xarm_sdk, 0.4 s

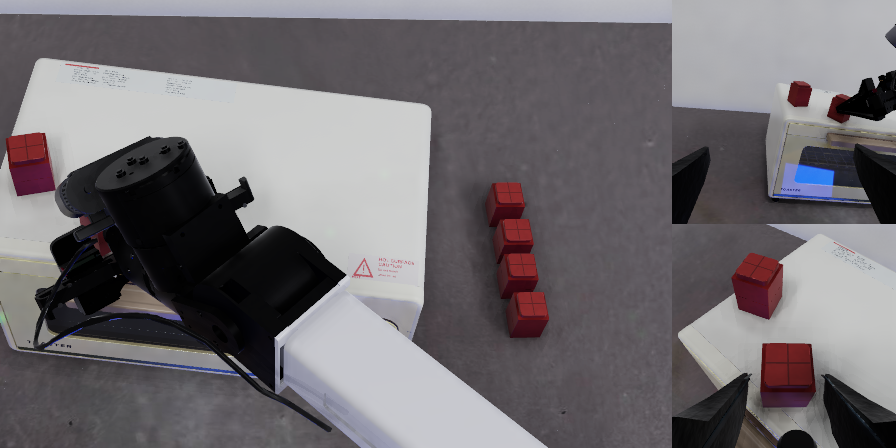R 451 82 235, 65 43 -62, 55 -83 0, 48. L 244 265 273, 97 -23 -4, -22 -95 20, 93. Camera -2 -6 921, 55 -10 -83, -5 -99 9
right.set_servo_cartesian([451.0, 82.5, 235.4, 179.9, -51.3, 33.5])
right.set_gripper_position(433)
left.set_servo_cartesian([243.8, 264.7, 272.8, 102.0, -78.2, 64.7])
left.set_gripper_position(843)

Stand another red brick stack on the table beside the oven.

right.set_servo_cartesian([460.5, 88.8, 220.6, 179.8, -51.5, 34.1])
right.set_gripper_position(33)
left.set_servo_cartesian([243.7, 264.7, 273.0, 101.8, -78.2, 64.9])
